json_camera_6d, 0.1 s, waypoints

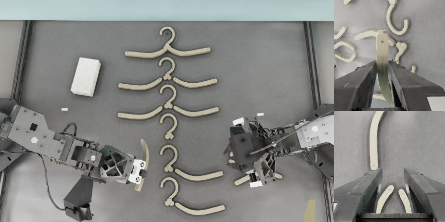R 150 114 722, -56 33 76, -20 -94 26, 22. L -61 145 686, 65 38 66, -71 0 70, 10. Camera 818, 0 -28 -96
{"right": {"position": [0.150, 0.114, 0.722], "rotation": [-0.802, 0.008, -0.597, -0.202, -0.945, 0.259], "gripper": 0.022}, "left": {"position": [-0.061, 0.145, 0.686], "rotation": [-0.271, 0.924, -0.270, -0.709, -0.002, 0.705], "gripper": 0.010}}

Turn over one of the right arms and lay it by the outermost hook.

{"right": {"position": [0.192, 0.147, 0.737], "rotation": [-0.918, 0.265, -0.295, -0.343, -0.905, 0.253], "gripper": 0.022}, "left": {"position": [-0.069, 0.185, 0.695], "rotation": [-0.625, 0.779, -0.049, -0.646, -0.481, 0.593], "gripper": 0.000}}
